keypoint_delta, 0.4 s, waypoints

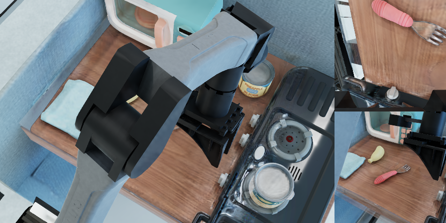R 96 751 249, -19 89 -41, 49 45 75, 39. Camera 823, 0 91 41, 100 0 0

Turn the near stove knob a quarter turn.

R495533517533472460519481449
